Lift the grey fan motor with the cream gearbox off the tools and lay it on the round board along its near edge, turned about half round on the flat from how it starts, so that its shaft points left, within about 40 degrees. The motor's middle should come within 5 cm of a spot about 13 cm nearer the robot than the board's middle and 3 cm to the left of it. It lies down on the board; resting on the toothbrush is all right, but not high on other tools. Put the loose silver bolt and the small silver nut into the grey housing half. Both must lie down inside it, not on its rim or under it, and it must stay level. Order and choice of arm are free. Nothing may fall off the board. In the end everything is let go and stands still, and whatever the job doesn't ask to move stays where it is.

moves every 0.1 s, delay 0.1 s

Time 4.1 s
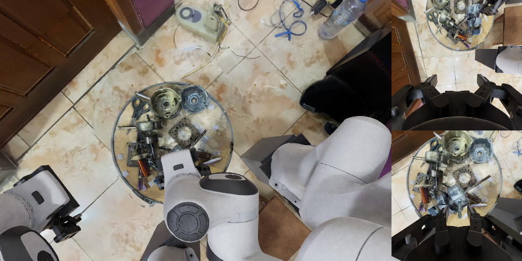C587 R490708235493598519596501526040e587576214 L428666221502600499563498422085e499580129

R502513504
R503511504
R504509503
R504506502
R504504502502499500460
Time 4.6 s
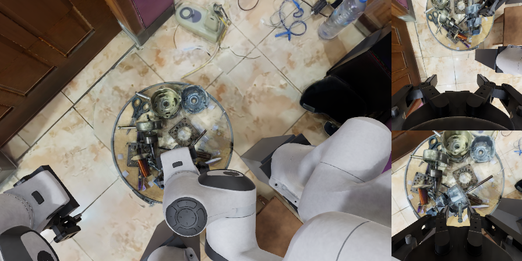C587 R490711236494598518596501527040e583575215 L428666221502600499563498422085e499580129

R503503502502499500460
R504503502502499500463
R504503502502499500479
R503503501502500500488
R503503501502500500488
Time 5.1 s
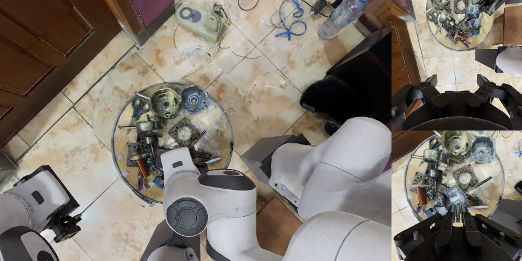C587 R490711236494598519596501528012e583575215 L428666221502600499563498422085e499580129

R503503501501501500488
R503503501
R503503501
R503503501
R503503501
R503503501
R503503501
R503503501
R503503501
R503503501
R503503501
R503503500
R503503500
R503503500
R503503500
R503503500
R504503500
R503503500
R503494500
R503485500
R504475496498499498490
R505466491496496497490
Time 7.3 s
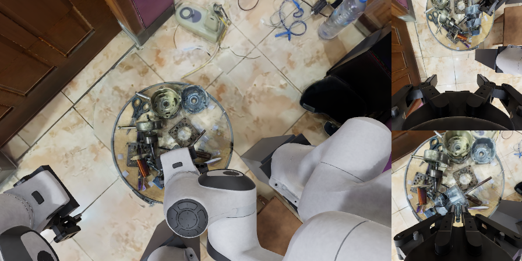C587 R490711236494598519596500529012e583575215 L428666221502600499563498422085e499580129

R505458481491491496490
R501452471487486497490
R499451467485485498490
R498453466485485499490
R497462474489470500490
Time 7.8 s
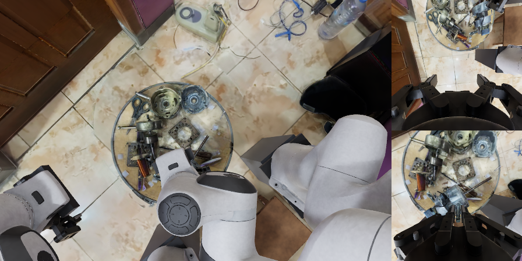C587 R494704231502600508591495540012e590576219 L428666221502600499563498422085e499580129

R497470482492455501490
R497476487494444501490
R498479491495439501490
R498481493497436501490
R498483494497435501490
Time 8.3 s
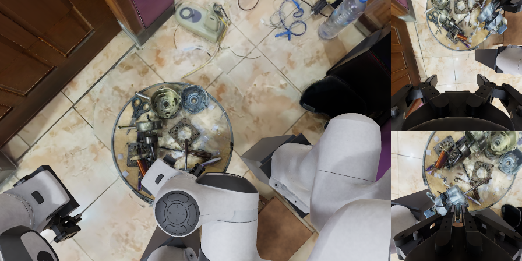C587 R493699227501600502552498586012e594576224 L428666221502600499563498422085e499580129

R499485494498435501490
R499486494498435500490
R499487494498435500490
R498487493497435500490
R497487493497435500490
